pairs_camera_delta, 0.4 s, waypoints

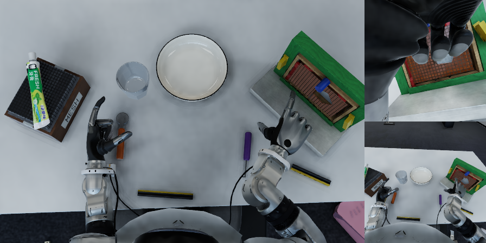R 221 -18 898, -13 -46 88, -65 70 28, 84, tips -5 -42 139, -7 -148 131, 13 -74 87, 27 -78 83, 40 -81 75. L -145 -7 887, 79 -61 -11, -57 -78 26, 85, tips -15 44 135, -17 151 126, 5 79 82, 19 82 79, 34 82 75. Camera 947, 0 -25 -97

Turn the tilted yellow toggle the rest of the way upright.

R: position x=+50 y=+47 z=-7 rotation rx=+0.6 ry=+3.5 rz=+11.6
